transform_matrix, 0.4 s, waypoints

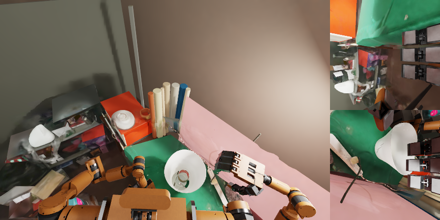R 218 -409 344, 0 11 -99, -96 -28 -3, 61, tips -132 -48 135, -163 -118 131, -140 -147 129, -116 -172 116. L 236 163 34, 61 78 -15, 48 -52 -71, 50, tips -134 60 128, -144 116 128, -120 143 127, -94 167 116. Camera -52 -51 1210, 66 0 -75, 3 -100 3
right matrix: 0.278 -0.961 0.003 0.218 -0.955 -0.276 0.107 -0.409 -0.102 -0.032 -0.994 0.344; gripper: 0.061; thumb: -0.132 -0.048 0.135; index: -0.163 -0.118 0.131; middle: -0.140 -0.147 0.129; ring: -0.116 -0.172 0.116
left matrix: 0.627 0.485 0.610 0.236 -0.357 -0.517 0.778 0.163 0.692 -0.706 -0.151 0.034; gripper: 0.050; thumb: -0.134 0.060 0.128; index: -0.144 0.116 0.128; middle: -0.120 0.143 0.127; ring: -0.094 0.167 0.116

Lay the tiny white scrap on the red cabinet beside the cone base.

right matrix: 0.278 -0.961 0.001 0.218 -0.955 -0.276 0.107 -0.409 -0.102 -0.031 -0.994 0.343; gripper: 0.060; thumb: -0.131 -0.049 0.135; index: -0.162 -0.118 0.131; middle: -0.139 -0.146 0.129; ring: -0.115 -0.172 0.116
left matrix: 0.630 0.486 0.605 0.237 -0.355 -0.513 0.782 0.162 0.690 -0.708 -0.150 0.032; gripper: 0.049; middle: -0.119 0.143 0.127; ring: -0.094 0.166 0.116
